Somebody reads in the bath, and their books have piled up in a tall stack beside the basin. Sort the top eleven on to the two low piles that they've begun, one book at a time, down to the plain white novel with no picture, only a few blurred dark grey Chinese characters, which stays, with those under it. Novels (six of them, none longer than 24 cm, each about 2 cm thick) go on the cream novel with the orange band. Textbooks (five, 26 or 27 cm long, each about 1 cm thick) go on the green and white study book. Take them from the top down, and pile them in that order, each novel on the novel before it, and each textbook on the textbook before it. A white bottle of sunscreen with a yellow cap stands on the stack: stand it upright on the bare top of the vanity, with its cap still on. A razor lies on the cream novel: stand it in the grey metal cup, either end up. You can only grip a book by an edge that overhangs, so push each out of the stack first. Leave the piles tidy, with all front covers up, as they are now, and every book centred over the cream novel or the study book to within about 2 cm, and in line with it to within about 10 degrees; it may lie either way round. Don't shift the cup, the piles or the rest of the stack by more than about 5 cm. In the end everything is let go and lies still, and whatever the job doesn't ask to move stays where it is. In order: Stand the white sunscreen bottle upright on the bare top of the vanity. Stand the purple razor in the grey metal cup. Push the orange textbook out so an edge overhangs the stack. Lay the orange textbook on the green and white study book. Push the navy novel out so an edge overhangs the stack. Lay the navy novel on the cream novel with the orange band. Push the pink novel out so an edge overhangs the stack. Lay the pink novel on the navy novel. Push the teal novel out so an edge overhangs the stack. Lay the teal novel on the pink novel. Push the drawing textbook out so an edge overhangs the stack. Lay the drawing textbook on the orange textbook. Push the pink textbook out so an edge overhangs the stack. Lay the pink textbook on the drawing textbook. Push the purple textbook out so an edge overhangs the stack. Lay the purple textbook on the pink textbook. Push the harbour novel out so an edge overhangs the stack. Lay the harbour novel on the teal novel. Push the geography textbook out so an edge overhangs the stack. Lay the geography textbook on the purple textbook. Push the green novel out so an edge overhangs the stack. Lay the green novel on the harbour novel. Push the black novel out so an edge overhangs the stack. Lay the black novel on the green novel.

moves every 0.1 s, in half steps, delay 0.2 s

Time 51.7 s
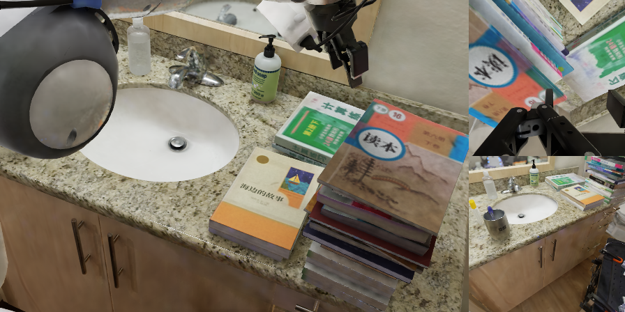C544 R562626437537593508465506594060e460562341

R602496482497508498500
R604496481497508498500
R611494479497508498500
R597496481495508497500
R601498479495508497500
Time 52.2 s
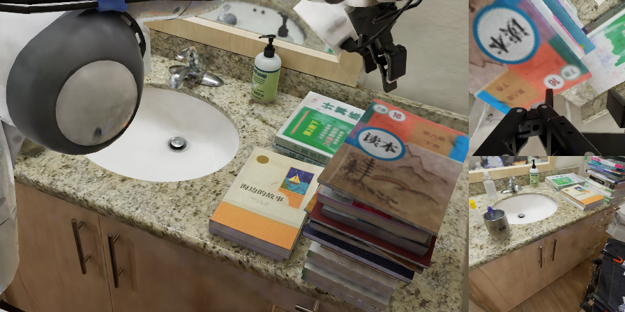C544 R576625433536593506468506594060e465566346

R606498480495508497500
R615498477497508498500
R601498479497508498500
R592518478497508498500
R577532482495506497500
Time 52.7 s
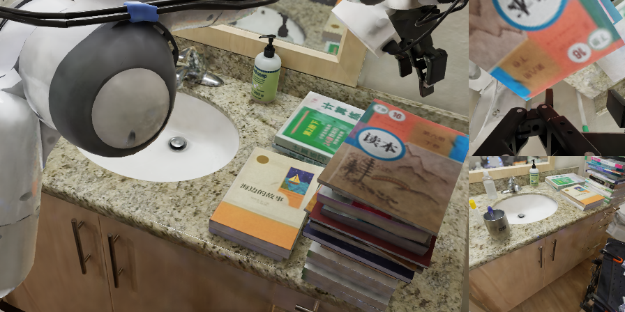C544 R591623430536593505470507595060e472571352

R567540483497506498500
R560538483497506498500
R549534485498506496500
R541530486499506497500
R532526488
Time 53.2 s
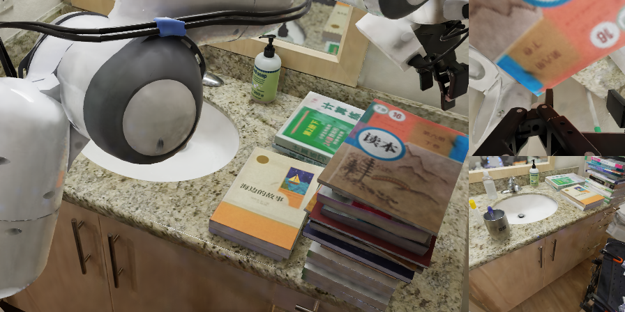C544 R598629428535594502471509595060e478576355

R531524490501504496500
R529524489502504494500
R529526489502504494500
R528528487503504495500
R525524485503504495500
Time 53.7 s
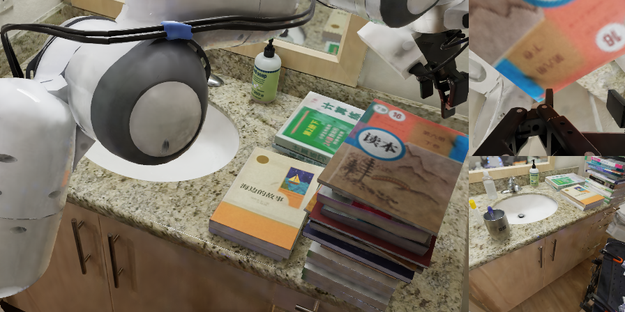C544 R599633428535594501471509595060e479577356

R525518485502504497500
R522514486502504497500
R523510487502504497500
R523510487502504497500
R523510487502504497500
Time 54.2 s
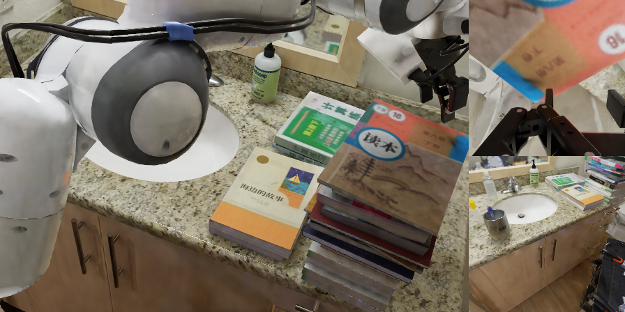C544 R599634427535594501471509595060e479578356

R520510489
R514510493
R506506499
hold
R498498503
R497496501
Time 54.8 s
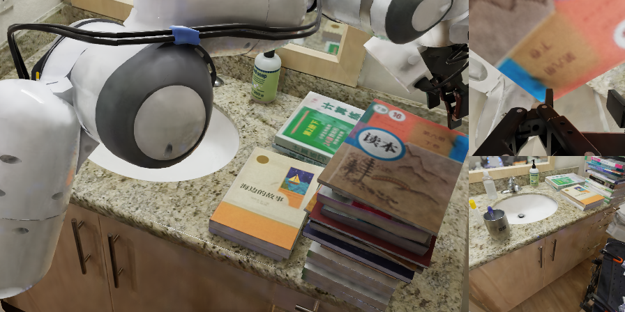C544 R602636426536593502472509596060e480578356

hold
R499496497
R499496497
R499496497
R499496497
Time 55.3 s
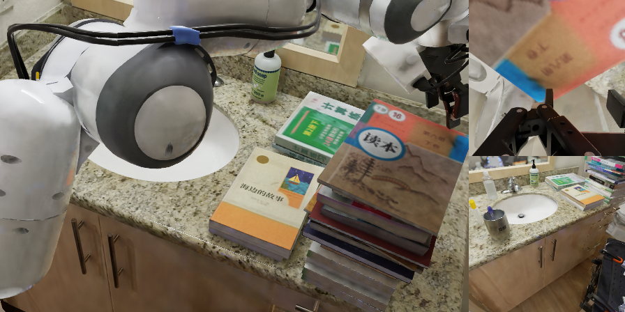C544 R602636426536593502473508596060e480578356

R499496497
hold
hold
hold
hold
hold
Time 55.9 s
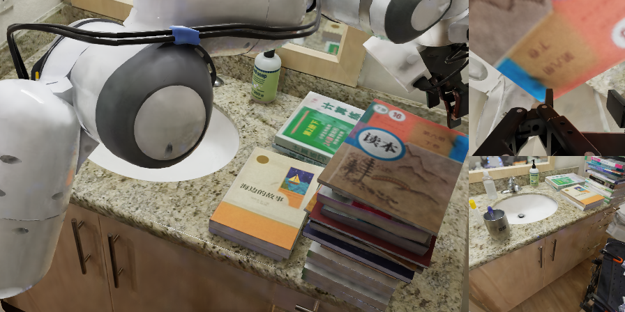C544 R602636426537593502473509596060e480578356

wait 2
R499516502
R499528502
R499534502
R501534503
R498528496
R495520489
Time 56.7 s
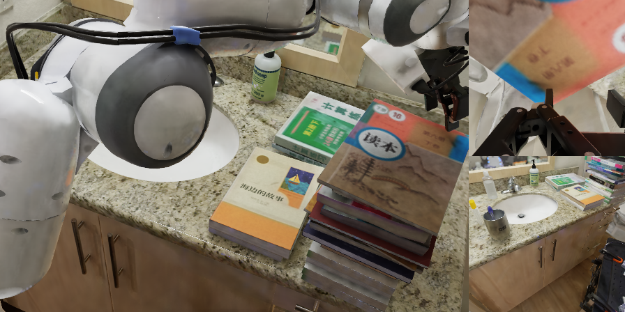C544 R602638426536593501473509596060e480578355

R485514473
R473508458
R463506444
R456506434
R457506435
